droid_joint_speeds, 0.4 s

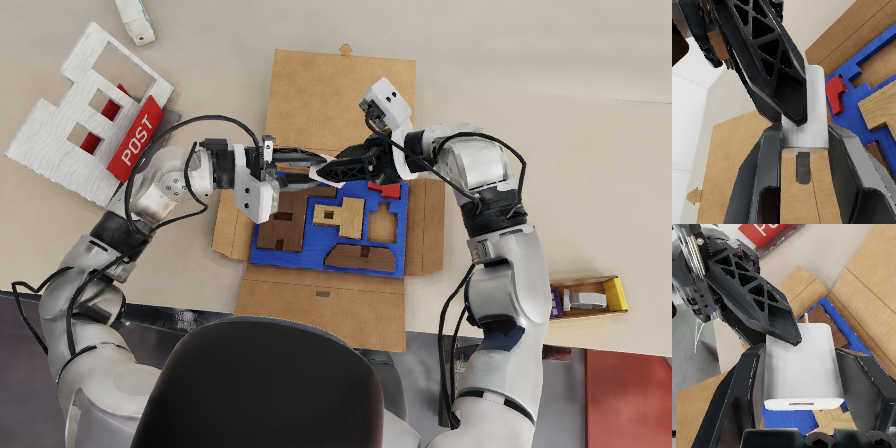R joints -73 -28 35 39 46 57 60, 332 32 108, -10 86 -50, 76 -26 -60, 40. L joints -39 49 -31 13 -4 -34 -43, 324 51 105, 32 -90 -31, -64 4 -77, 23. Camera 83 -21 684, 29 6 -96, 19 -98 0

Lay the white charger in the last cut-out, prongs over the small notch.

[0.00, 0.00, 0.00, 0.01, 0.01, 0.00, 0.00, 0.63, 0.00, 0.00, 0.00, 0.00, 0.00, 0.00, -0.01, 0.74]
